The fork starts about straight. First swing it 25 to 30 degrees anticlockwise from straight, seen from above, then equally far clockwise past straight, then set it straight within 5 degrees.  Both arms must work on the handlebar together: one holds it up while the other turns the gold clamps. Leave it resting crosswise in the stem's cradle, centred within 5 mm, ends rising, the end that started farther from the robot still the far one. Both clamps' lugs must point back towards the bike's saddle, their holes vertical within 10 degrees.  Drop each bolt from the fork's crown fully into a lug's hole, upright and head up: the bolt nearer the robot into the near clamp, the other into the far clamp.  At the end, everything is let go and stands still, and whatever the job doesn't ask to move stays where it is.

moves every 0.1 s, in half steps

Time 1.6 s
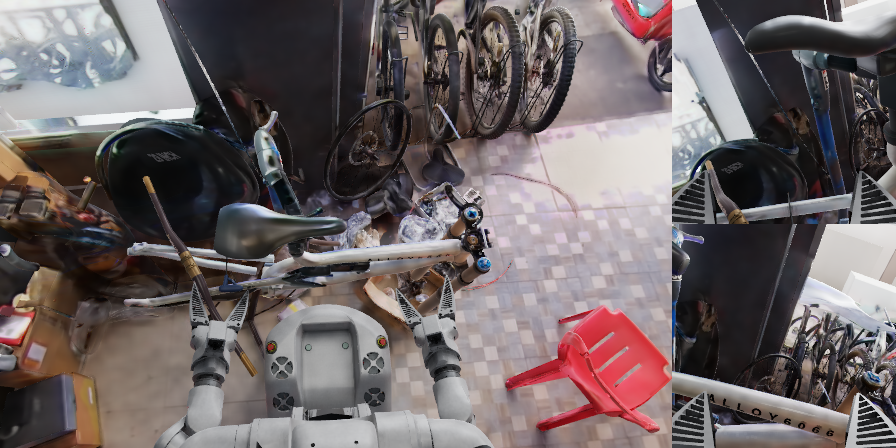C565 R555793341493534594594471518118e547756180 L430790336492537593595530496119e388732191

R515508503499500503500 L491518505497492495500
R528518505498500505500 L480534509495486491500
R543524511499500507489 L470548516493480488490
R551526513500498509489 L465556519492474486490
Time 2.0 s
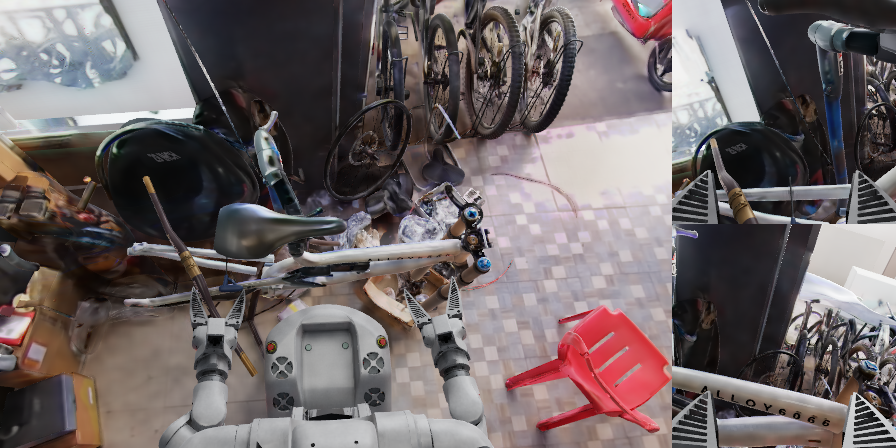C565 R562797342491535593595475519110e547761182 L426799337485542589597523506111e389740193

R535518510501498506494e529530516 L474536519495480491500e518570515
R535516510501500506493e537526514 L473534522497482490494
R545524512499498507493 L467552518494476485494
R535520510 L472540515494480489500
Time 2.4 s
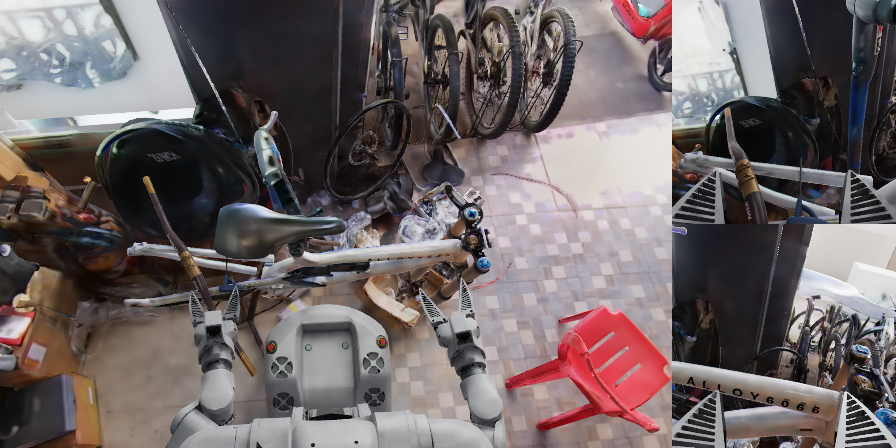C565 R569802343489535593596480519099e552766186 L421807340477547585597516518102e392753196

R535516513501498506492 L472536520494480489493
R543522513500498509492 L469552519492476486493e560586513
R535518510 L475538516496482489500e561572503
R535516513500500504492e528522519 L473538517496480489493
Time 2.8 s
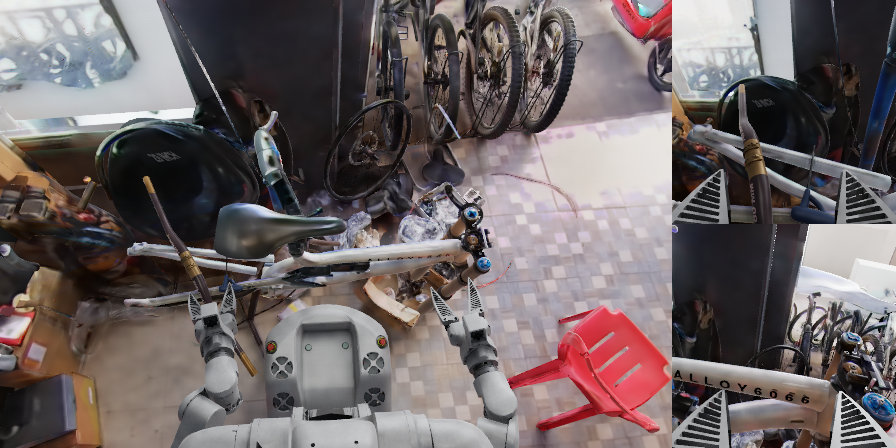C565 R578806345487535593597485520089e556772191 L415817343469554578594509531093e402768199

R545522512499498507492e536526524 L466554517492476486493
R535518510498498505500 L478542514493482488500e565562519
R535518513501498506493 L478540519496482489494e572562520
R545524512500498509493 L470552521495478487494
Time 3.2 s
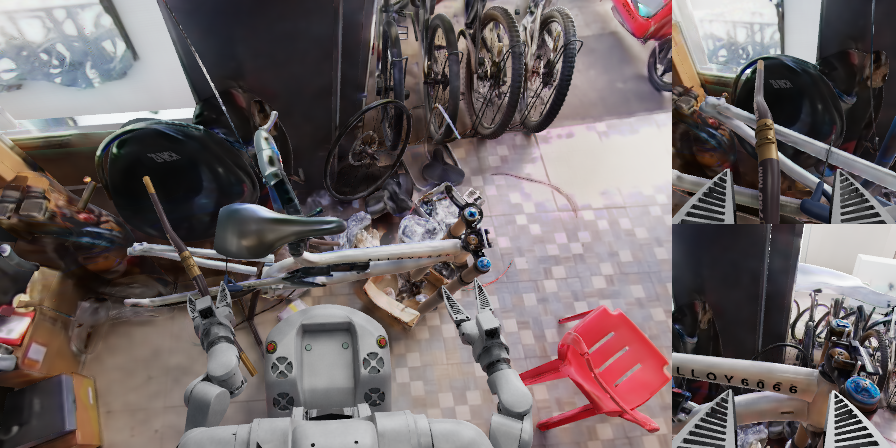C565 R586811346484536592597490521077e561777195 L409826346463560571590504544082e414780203

R538518511501500506500 L476542518495484491500
R536516512501500506492 L479542523495486491494e560544535
R543520513499498507492 L473554526494484489494e572548543
R538516511 L476542522496484489500
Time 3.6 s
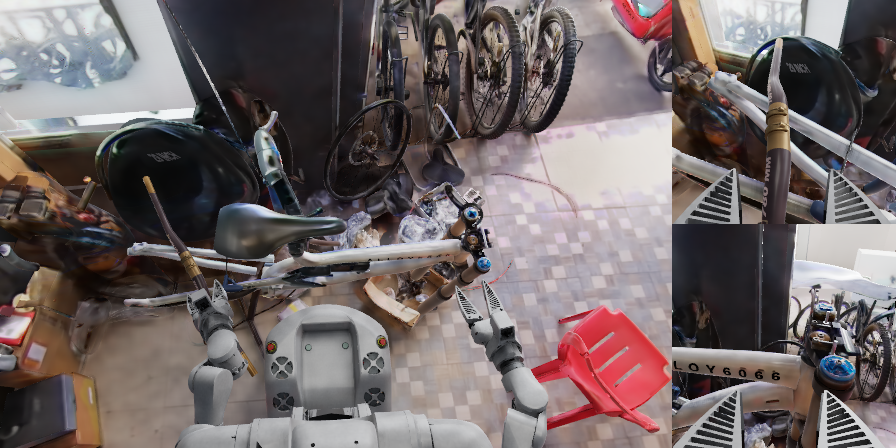C565 R594816348482536592598494521066e566780200 L404836350460565564585500553074e424788211

R534514511500498504492 L477536529499492494500
R533514509501498506492 L475536534
R534512511501500506500 L474534535500496500500e517516534
R526508511 L472524529e524516530
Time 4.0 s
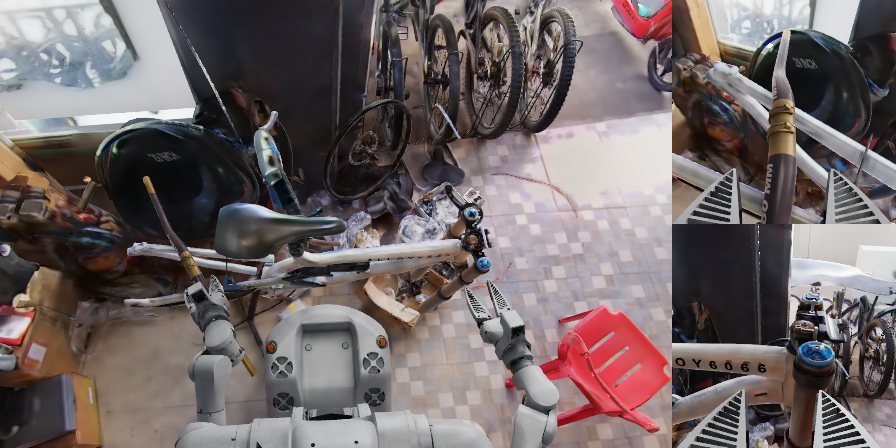C565 R600819349480536591598498522058e570783204 L400842355459566563583499555074e426791216

R525508509500500504493 L491514516
R523506508500498504493 L496504505
R520504507
R516502507
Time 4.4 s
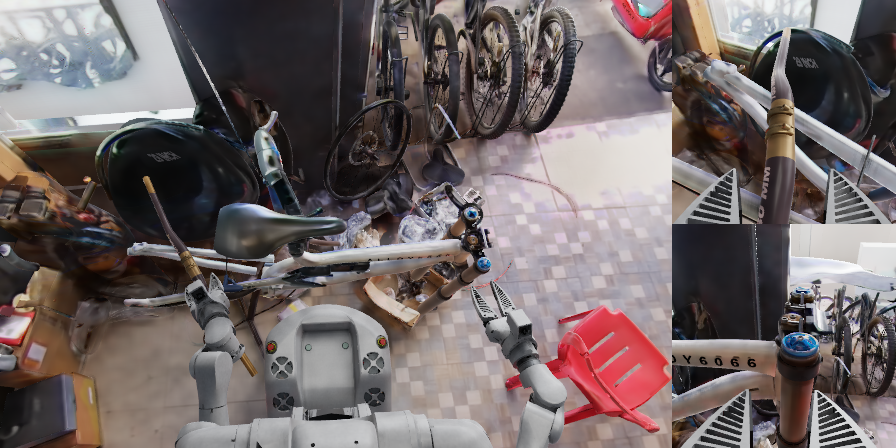C565 R604822350479536591597501522051e573784207 L399844357459567562583498556074e428792218

R513500507501500502500 Le517504502
R512500505 Le520504503
R511500503
R511500503501500502500 L496498502
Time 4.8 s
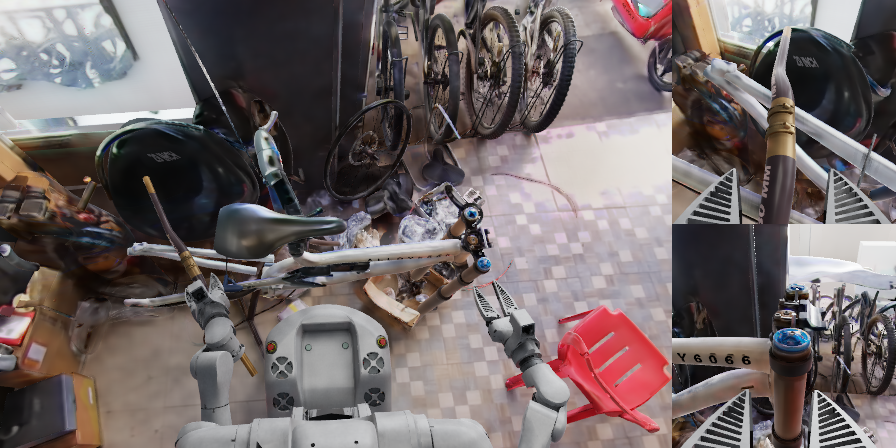C565 R606823350479536591598502522051e574784208 L399845357459567562583498556074e430792218

R509498504 L496498500
R509498504
R505496504
R502494504
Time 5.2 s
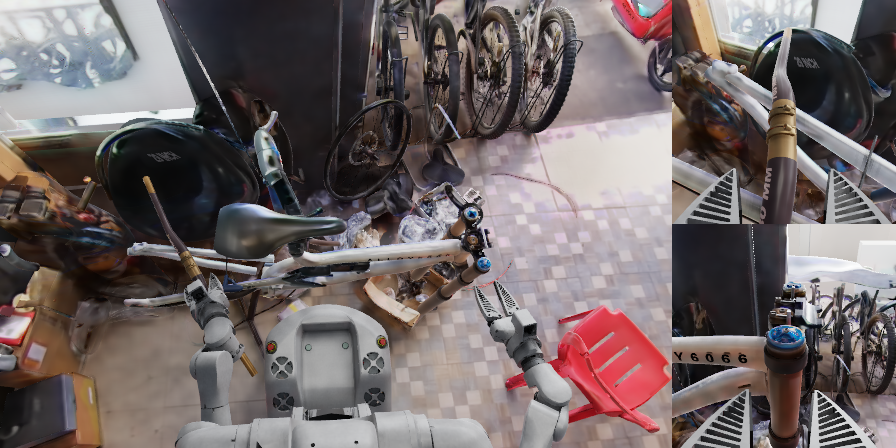C565 R607824350479536591598502522051e575785209 L399844357459567562583498556074e430793218

R502494504
R502494504
R502494504
R501496502
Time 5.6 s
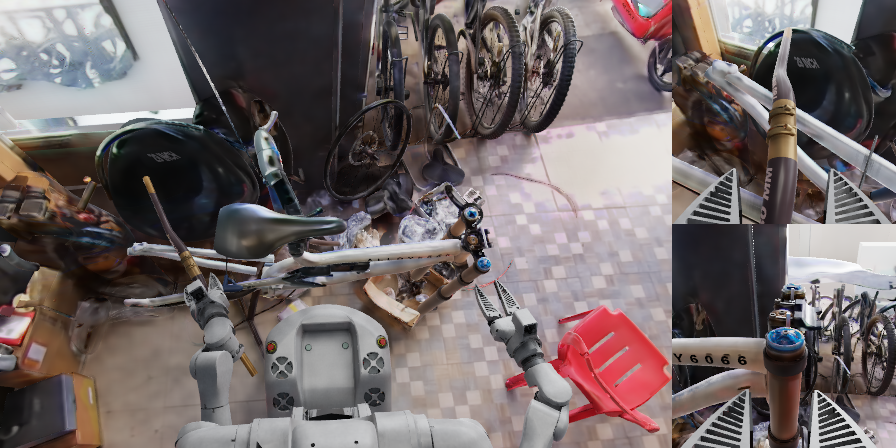C565 R607823351479536591597502522051e575785210 L399844357459567562583499556074e430793218

hold
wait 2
R497510520501498502500
R493520538
R485530556
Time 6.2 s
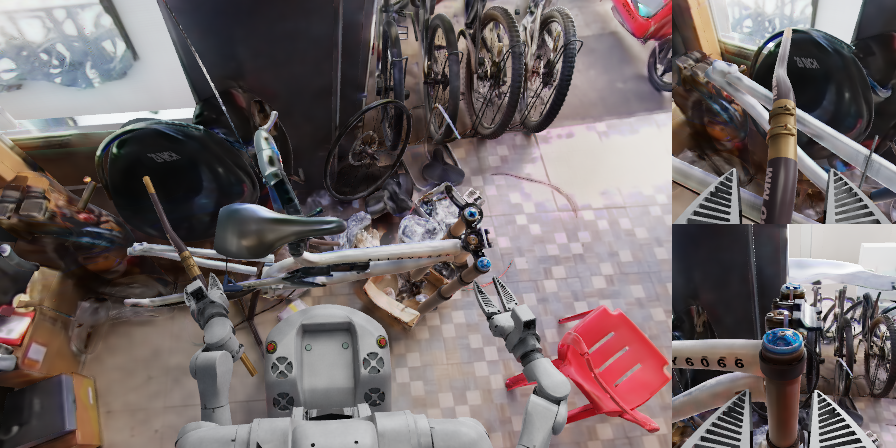C565 R607825354478535591597503523051e576786213 L399844357459567562583499556074e430793218

R486532565
R484528566500498500500
R485524556
R491516537
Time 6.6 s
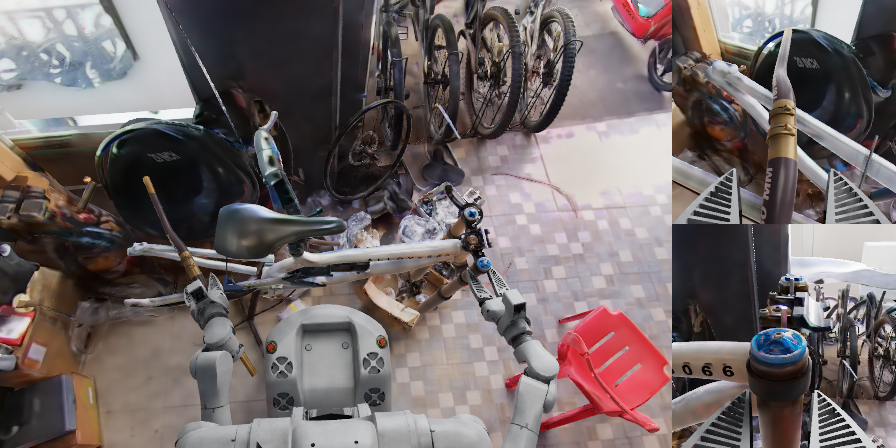C565 R605830366477534591597503524051e578790223 L399844357459567562583499556074e430793218

R501508518499496498500
R507506508499492498500
R513504507501486497500
R521500509501486497500
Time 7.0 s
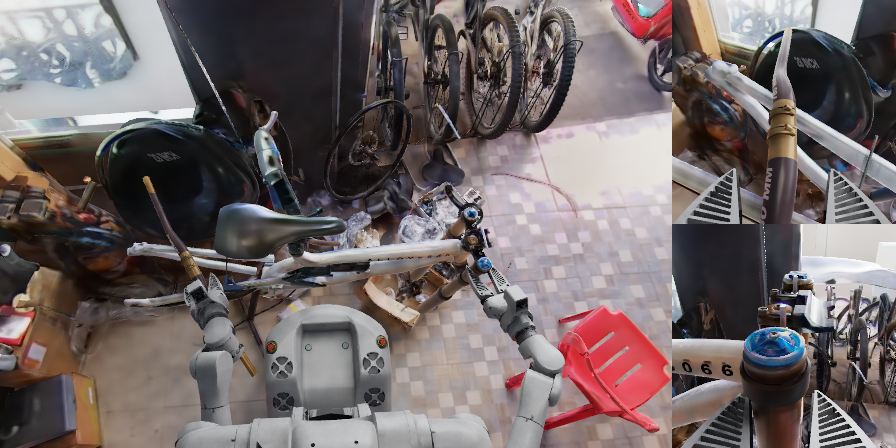C565 R605831368470535589595503531051e582790227 L399844357459567562583499556074e430793218

R526498511501488497500
R523498513501488497500
R517498511501490497500
R515496510501492497500
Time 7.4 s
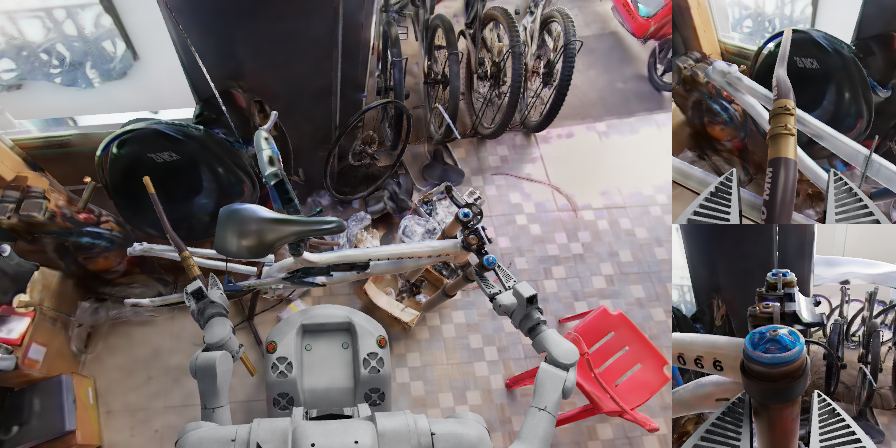C565 R609832369464535586592502538051e588789234 L399844357459567562583499556074e430793218

R512496509502492499500
R510498510502494499500
R508498510500496500500
R502498508500494500500
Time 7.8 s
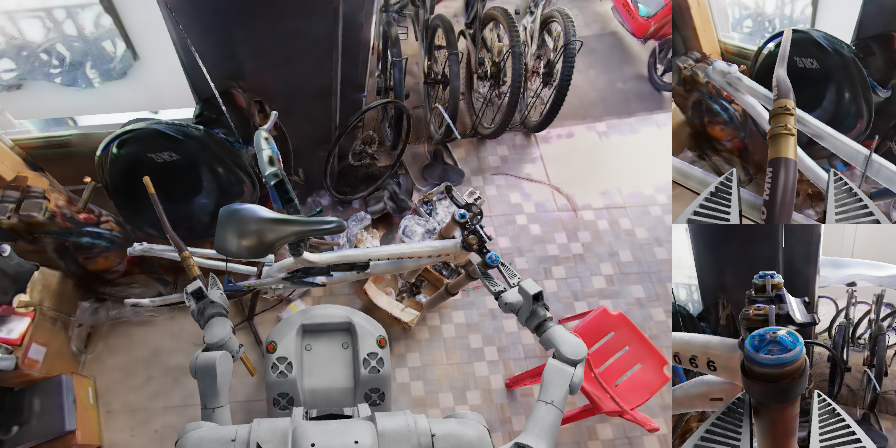C565 R612831370460535585591501542051e591789238 L399844357459567562583499556074e430793218

R501500506500494500500
R501502506
R497502504e510494501
R494502501e507496496
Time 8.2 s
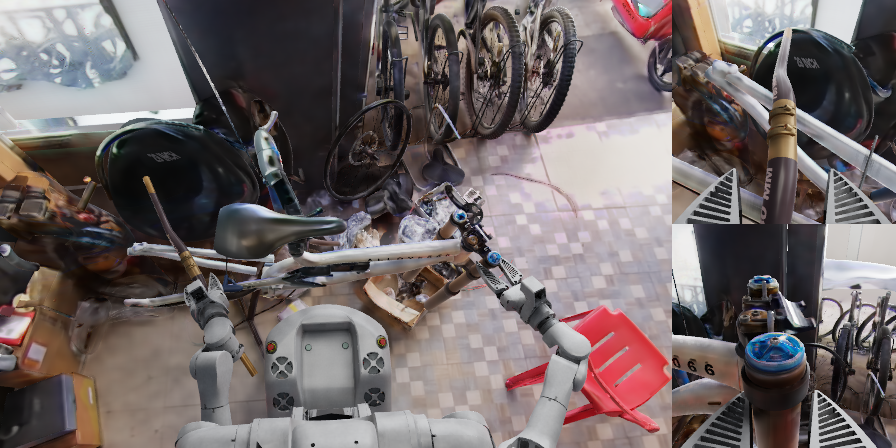C565 R612830372459534585590501544051e593788240 L399844357459567562583499556074e430793218

R496508497
R496510497
R496510497
R498508496
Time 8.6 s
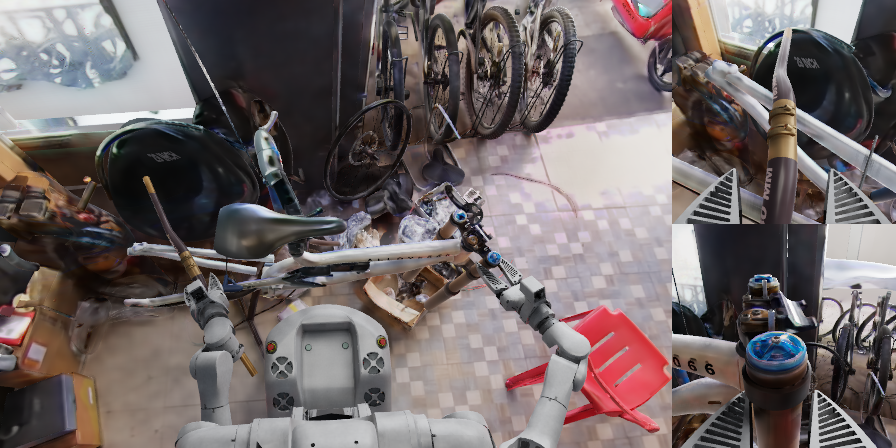C565 R612830372459534584590501544051e593788240 L399844357459567562583499556074e430793218

R498504496
hold
hold
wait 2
R495500496500502500500
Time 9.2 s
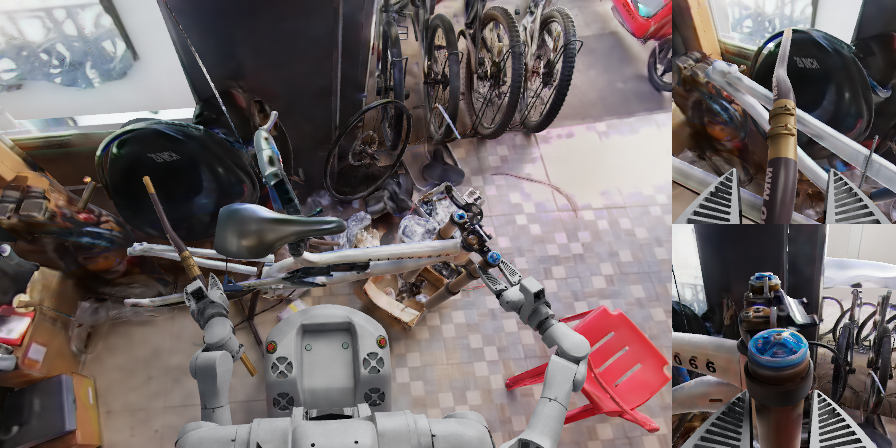C565 R612831371459534584590501544051e593788238 L399844357459567562583499556074e430793218

R490502490500504500500
R483504482498512501500
R481502478498520501500
R470502475497522504500
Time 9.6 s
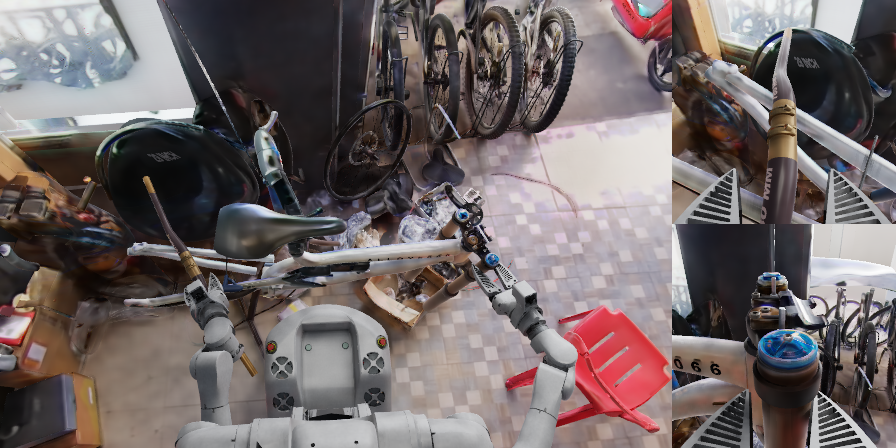C565 R608831369468535588594501534051e586789230 L399844357459567562583499556074e430793218

R466500475497524504500
R462500480499526503500
R460504481497524504500
R469504485497514504500
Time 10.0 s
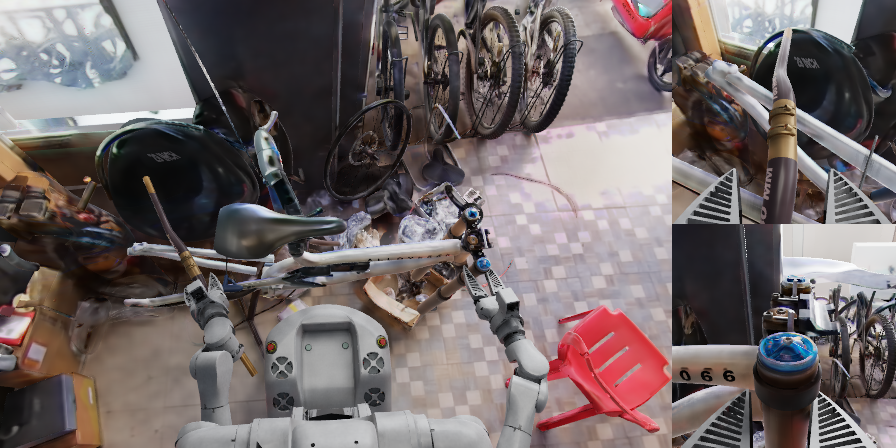C565 R602830367482535592598503518051e574790219 L399844357459567562583499556074e430793218

R475502491499512503500
R481502494498516501500
R478502494499516503500
R485504494499508503500
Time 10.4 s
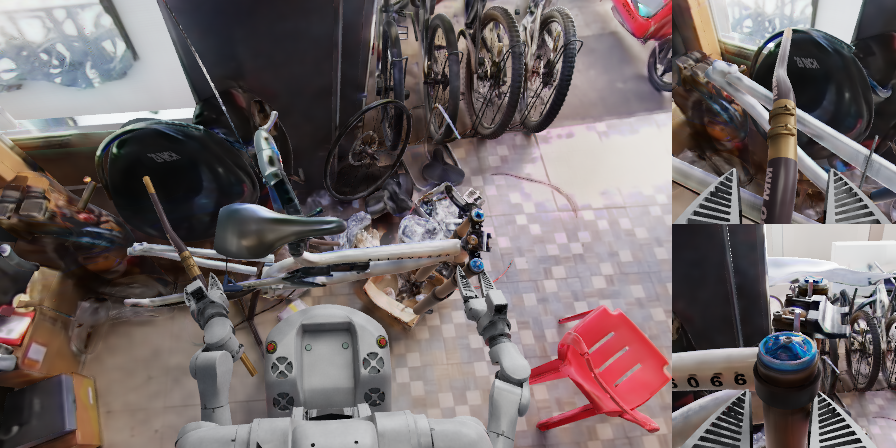C565 R598830366490535593600504509051e566790215 L399844357459567562583499556074e430793218

R489504497498506501500
R492502498497508499500
R489500497498508501500
R487502498501506502500
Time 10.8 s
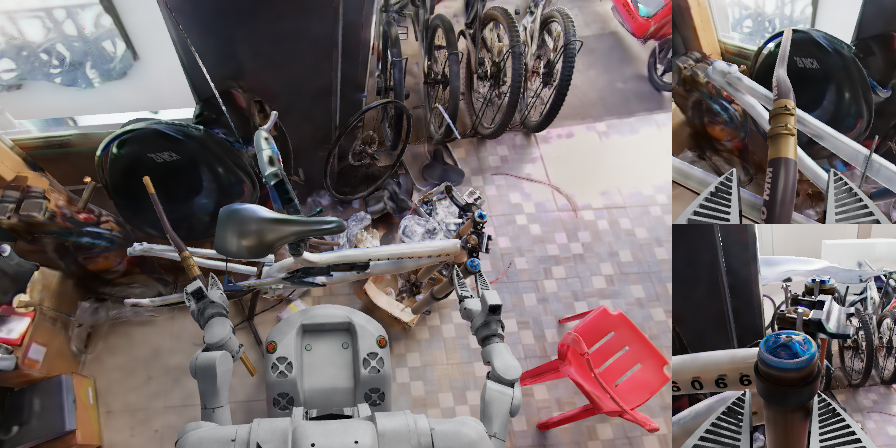C565 R596830366495535593600505504051e562789214 L399844357459567562583499556074e430793218

R492502498
R493500499500506500500
R492498502499508498500
R493500499
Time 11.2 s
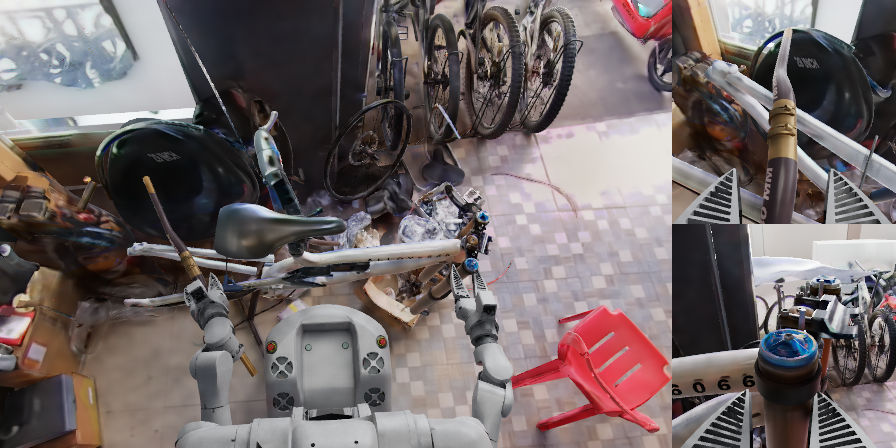C565 R594830366499535594600504500051e559789213 L399844357459567562583499556074e430793218

R496500497
R501502497
hold
hold
R511502499500494500500
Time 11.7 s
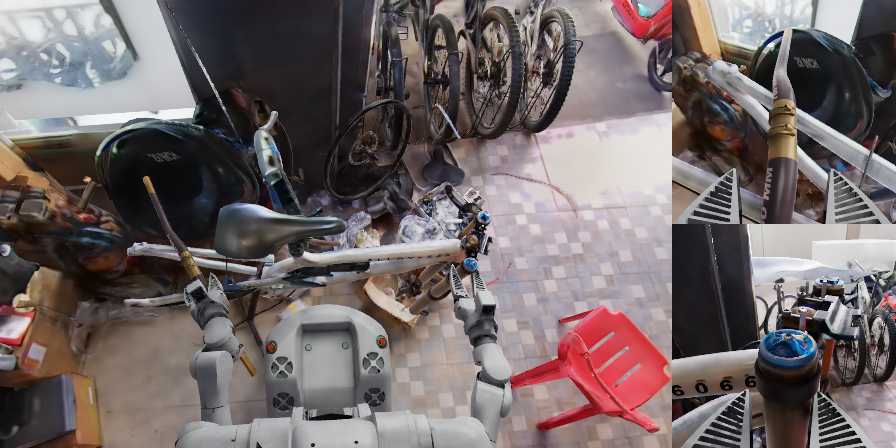C565 R594830366498535593600505501051e559789213 L399844357459567562583499556074e430793218

R521502497500488500500
R537498500502484499500
R535494506502484499500
R531492506504488498500
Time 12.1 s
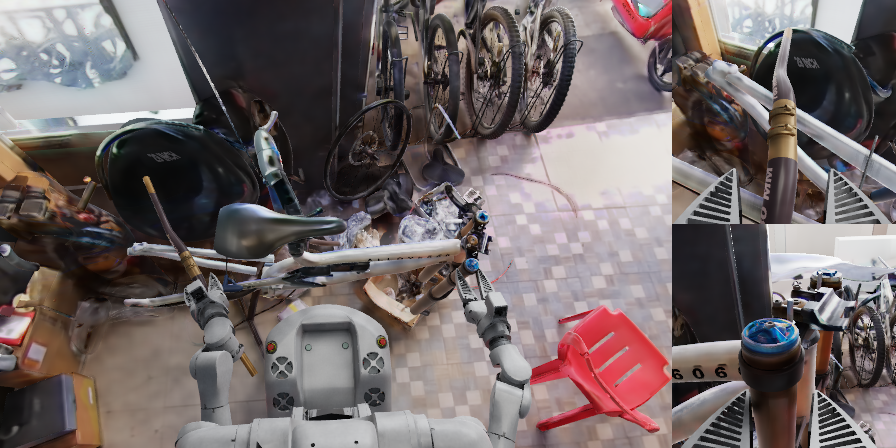C565 R598832365488536592599505511051e568789215 L399844357459567562583499556074e430793218

R530490509503490496500
R527490508504490498500
R525488509504492498500
R524488510504496498500
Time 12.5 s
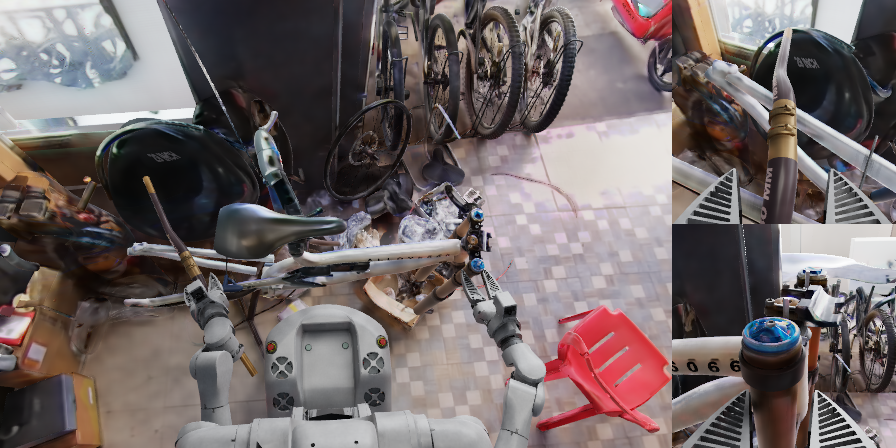C565 R602832365482536591598504518051e573789218 L399844357459567562583499556074e430793218

R519488510502496499500
R518488508502496499500
R518488508504496498500
R519488510504494500500
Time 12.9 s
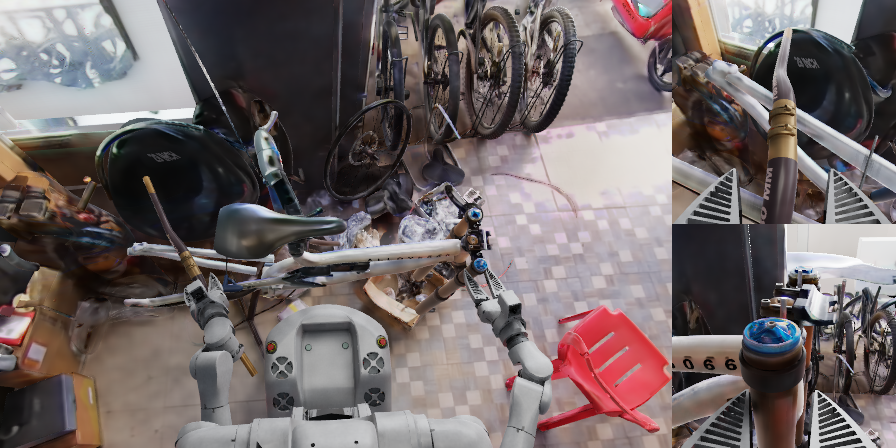C565 R604832365478536591598503522051e577789220 L399844357459567562583499556074e430793218

R516488509
R514488508
R508486507
R507486505
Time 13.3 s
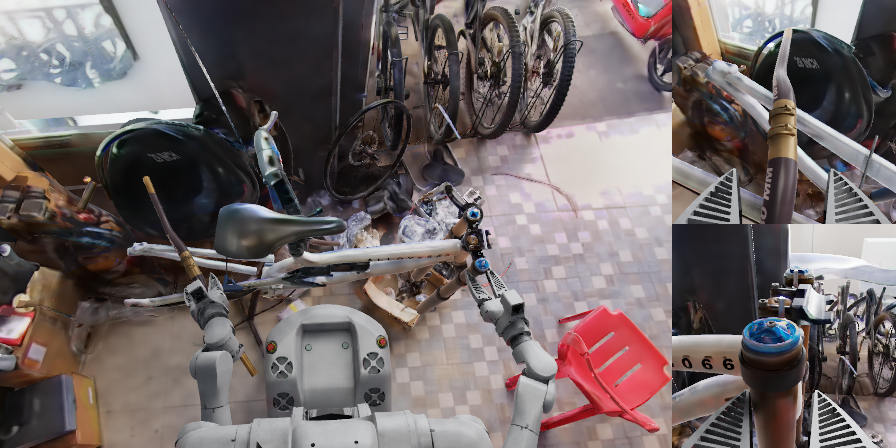C565 R605832365477536591597503523051e578789221 L399844357459567562583499556074e430793218

R507488505
R506490506
R504494503
R504496503
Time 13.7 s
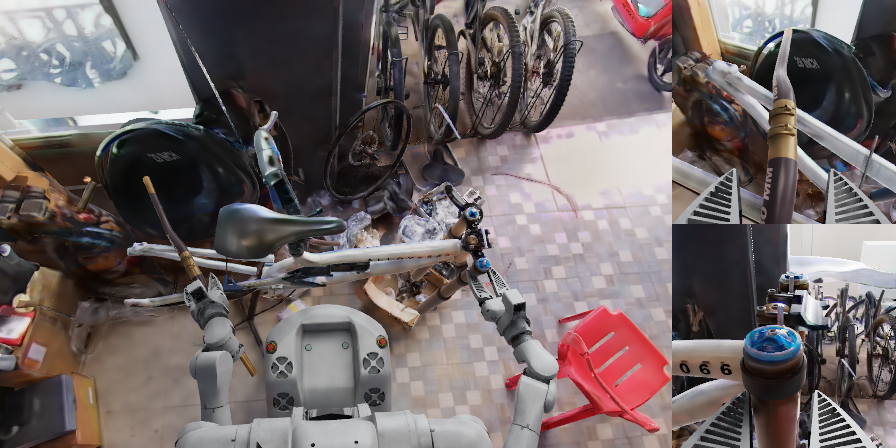C565 R605831366477535591597503523051e578789221 L399844357459567562583499556074e430793218

hold
hold
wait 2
R502494483500500500511 L492514514498502501486
R502488467500500500511 L481528528496502502486
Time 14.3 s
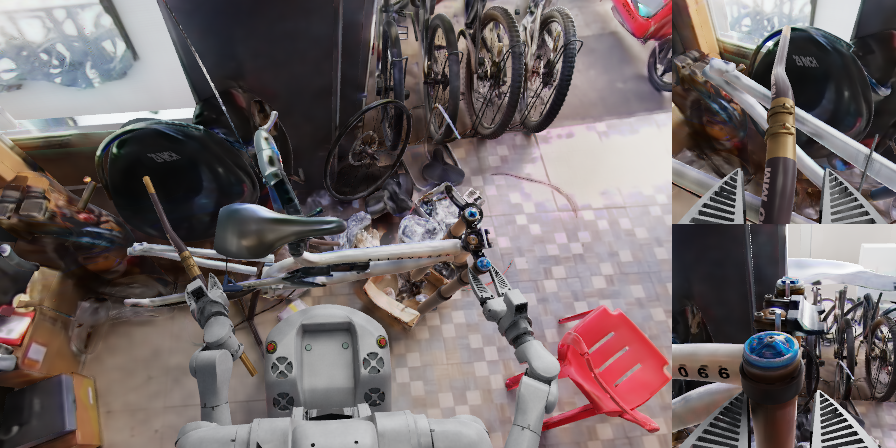C565 R606829365478534591597503523057e578789220 L398847358459567562583499556063e429793220

R504488450497500499507 L474532532496502502486
R502490446 L476524531498502501494
R502496449 L478518526
R498504467 L485510518
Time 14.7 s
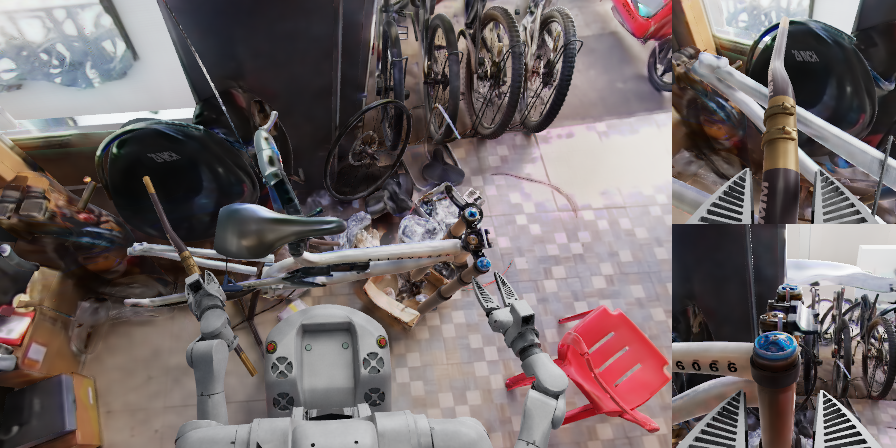C565 R608825357478534591597502522060e578786214 L395852363460568561584500554052e427794225

R499502473 L488506511
R499498473 L490506510
R499500473 L490506510
R498500476 L491504509
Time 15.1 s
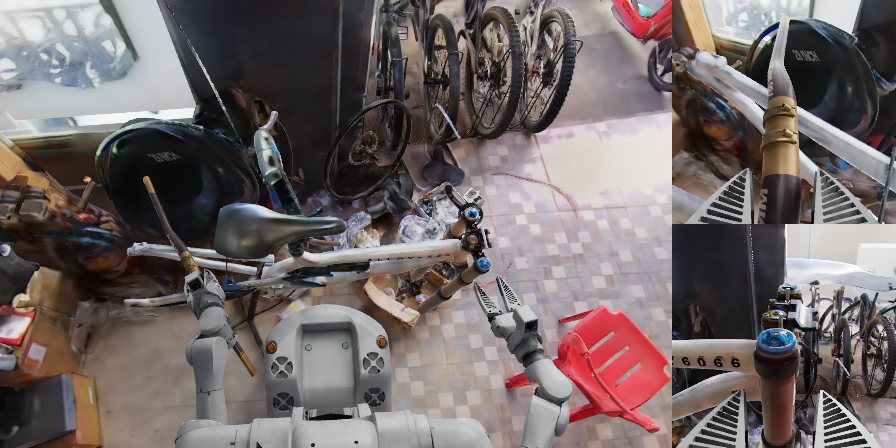C565 R609824353478535591597502522060e577785211 L394853365460568561584500555052e426794227

R498500480 L490504508
R498502483 L492502507499500503500
R496502484 L492502507
R496502484 L494502506
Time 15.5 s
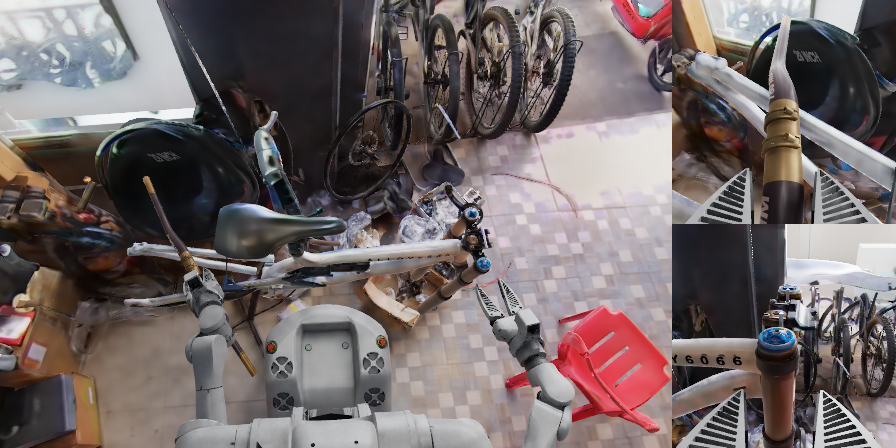C565 R609824351478535591597502522060e577784210 L392854366459568561584501555052e425794228

R497500486 L497504504
R497502486 L497504504
R496504489 L498502505500500500460
R495504491 L500500504500500500460
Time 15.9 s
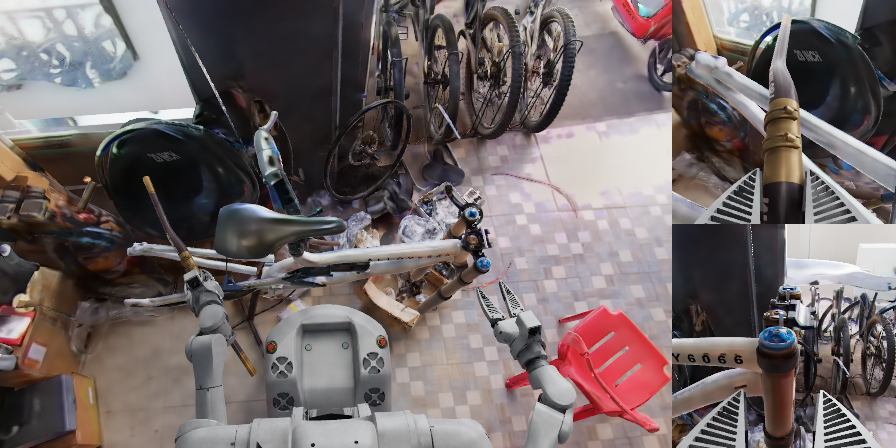C565 R610823350478535591597502522060e577784209 L392855366459568561584501555035e425794229

R494504494 L501500502500500500466
R495504496 L500500500500500500466
R495504496 L500500500500500500466
R494504494
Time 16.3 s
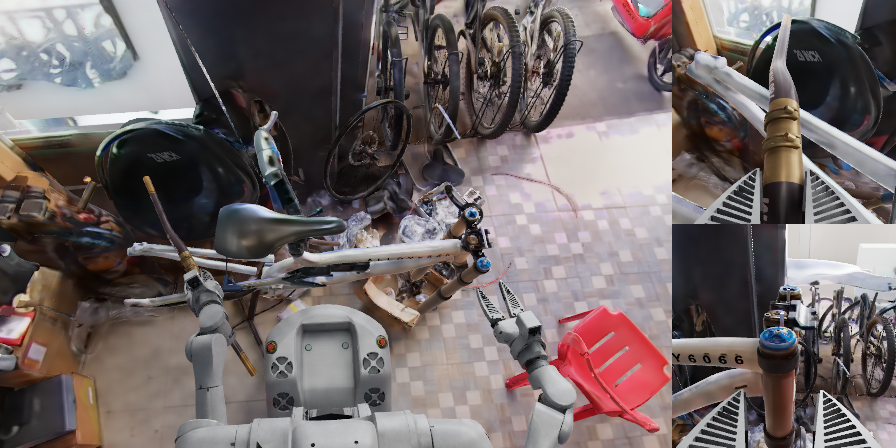C565 R609823350478535591597502522060e577784208 L392855367459568561584501555035e425794229

R497504495
R498504496
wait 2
L501480502
L501460502
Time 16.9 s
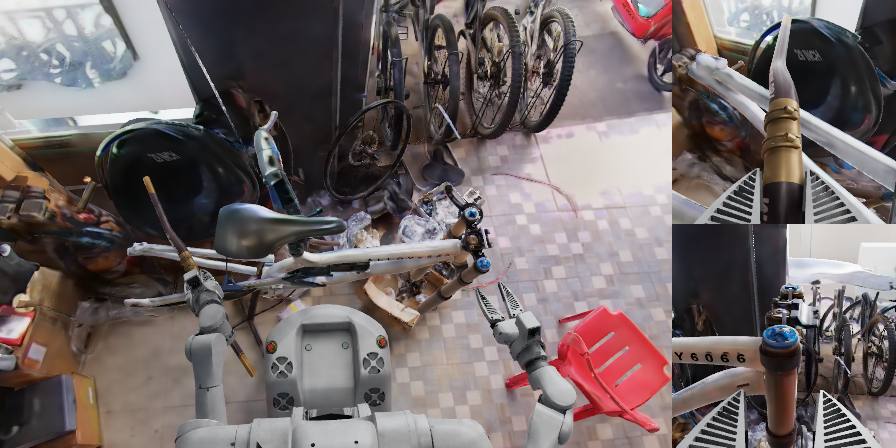C565 R609823349478535591597503523060e577784208 L392854366459568560584502555035e425794229

L505436504504502495490
L512426505509506491490
L512438505507506492490
L517442502507508487490
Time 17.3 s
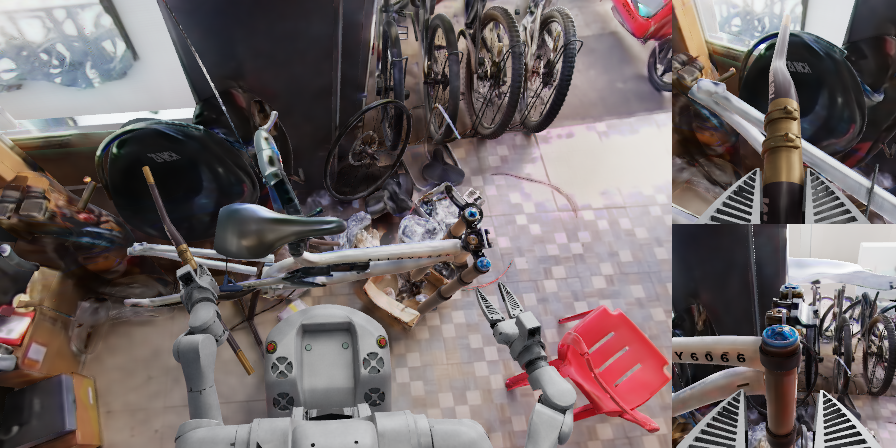C565 R609823349478535591597503523060e577784208 L393840367465568564585495552035e425794228

L523434504511512483490
L523434505512512484490
L524436503509510484490
L524430503511510483490e476492497
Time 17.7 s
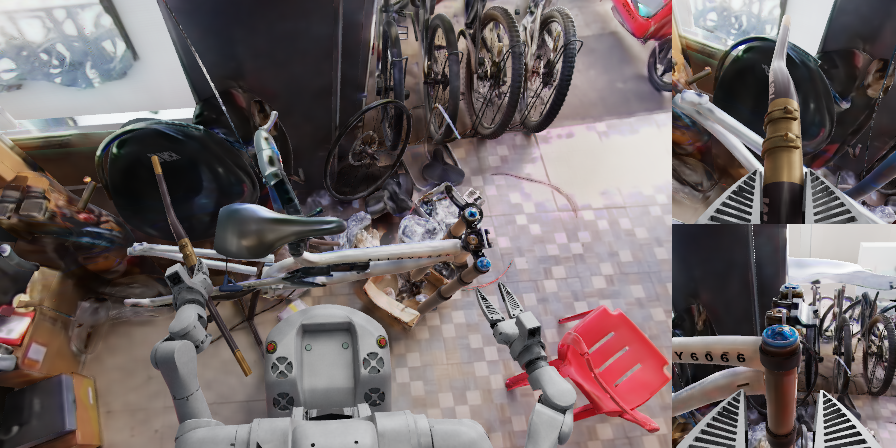C565 R609823349478535591597503523060e577784208 L396830366476567570587484546035e425794227

L523434508510510485490e465488494
L515436503511512487490
L518430504511512483490
L523432505511512483490
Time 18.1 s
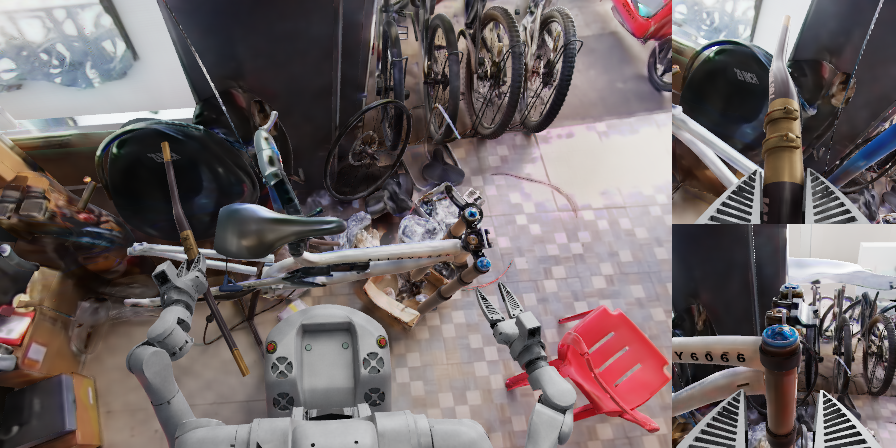C565 R609823349478535591597503523060e577783208 L401815367491564577588468536035e419792227

R495476498 L530422509515514478490e456482495
R487450498 L536408508518518474490e431466479
R485418497502500499496 L523406501516518475490
R480404493 L526406502515518473490
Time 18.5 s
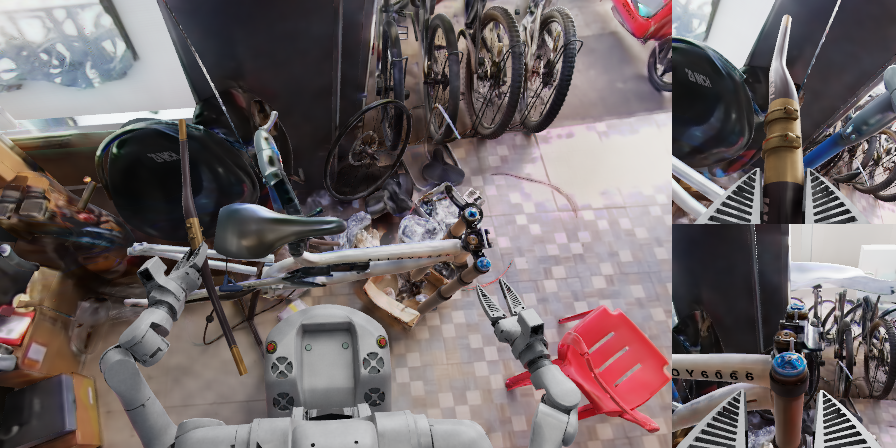C565 R606812348477535591597503523058e578781205 L408797368513554583583448521035e410787225

R470404499502496499493 L530404504517518472490e433454478
R462410505503492501500 L530402504517518472490e431446470
R457412512505488502494 L528406501517518472490
R450416516507484501500 L528406501517518472490
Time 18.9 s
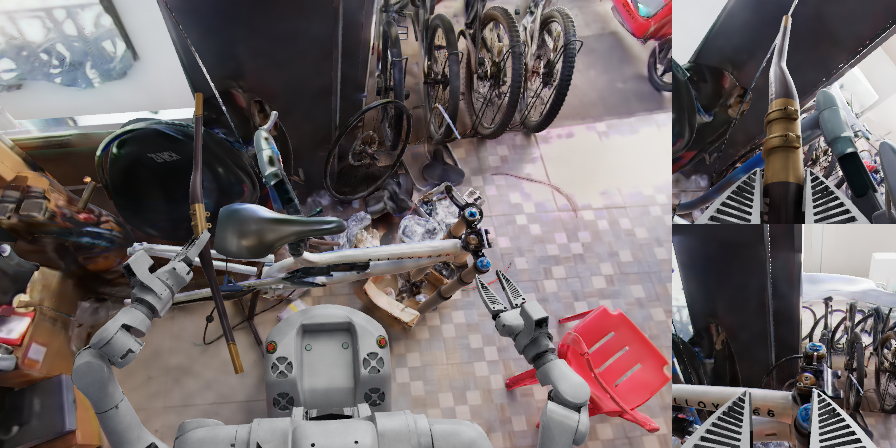C565 R599794349471532590596504529050e582779205 L415778368533539586573431503035e399779223

R441420526509480500495 L531400503519518472490e455456488
R436420533512478500500 L533398502519518472490e450450489
R430424539514474501495 L530406501517518472490
R426426543515470503500 L531406503515518473490
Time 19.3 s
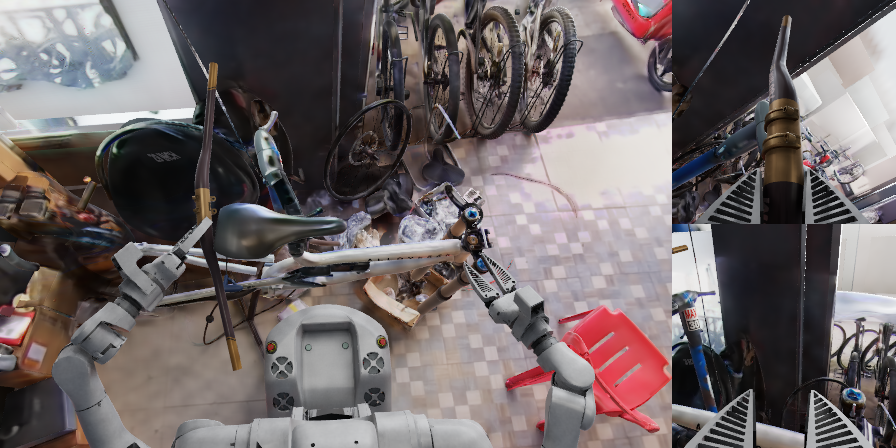C565 R586781354456526586590503544044e589780212 L420760369549521584557419487035e392773223

R421430548517466502500 L541408505515520473490e467468518
R420428549517466502500 L559406504515522473490e467466518
R420428549518466504494 L570418503510524476490
R420428549518466504494 L557434512506518483490
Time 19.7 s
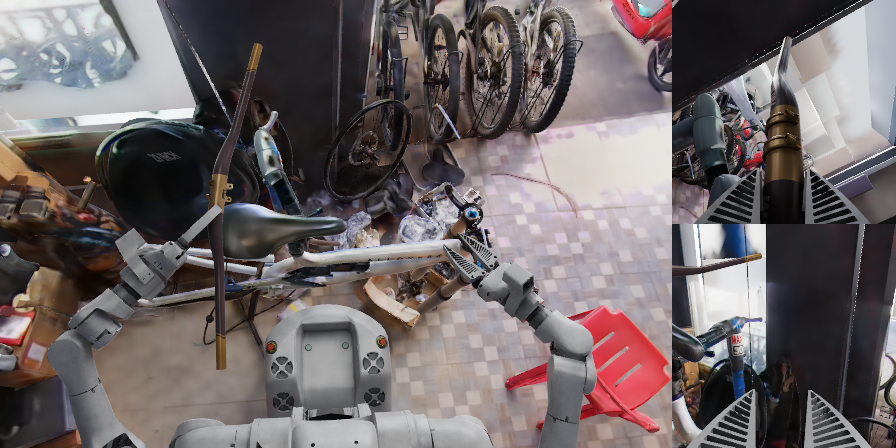C565 R570769362436516575576500564038e598782226 L431745370563506577541413473035e387768228

R431434545517472502494 L557442512506516485490
R441438537516476500500 L555454513505514488490
R447446532514478501500 L548462512502512492490e481478528
R448446533514478501500 L552464512501512493490e480474529
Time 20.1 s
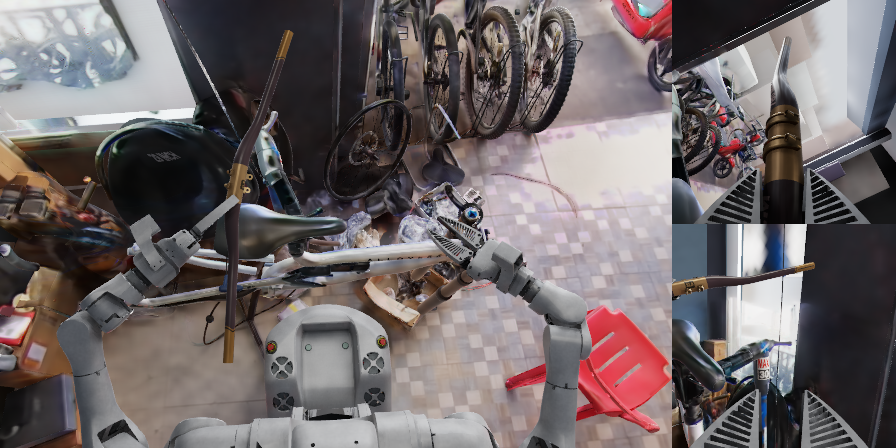C565 R558760368424509564564495576034e603781241 L443738373571501571532410469035e384765235

R446444534513476502500 L558472514499512494490
R449444532513478502500e525480571 L558474514500512496490
R451448531514480501494e522478565 L559478516498512496490
R448454531514482501494 L565482519496514497490
